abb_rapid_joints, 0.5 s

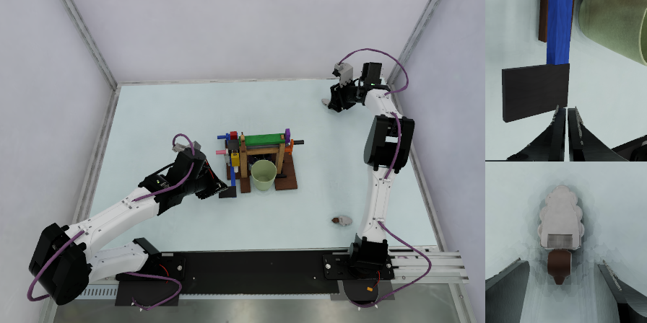R joints -9 145 121 -27 -33 -32, 608 -324 33, 61 46 -64, 59 -81 -2, 40. L joints -39 63 38 -20 0 -59, 219 89 121, 55 -45 -70, 15 -78 61, 0. Camera -185 7 961, 50 2 -87, 0 -100 -3
T_ROB_R: MoveAbsJ [-9.0,144.9,120.5,-26.7,-33.3,-32.4], vmax, fine, tool0;
T_ROB_R: g_MoveTo 40.3;
T_ROB_L: MoveAbsJ [-38.8,62.8,37.7,-19.8,0.0,-59.2], vmax, fine, tool0;
T_ROB_L: g_MoveTo 0.0;

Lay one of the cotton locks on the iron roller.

T_ROB_R: MoveAbsJ [-8.8,145.5,119.8,-25.4,-32.6,-32.8], vmax, fine, tool0;
T_ROB_R: g_MoveTo 40.7;
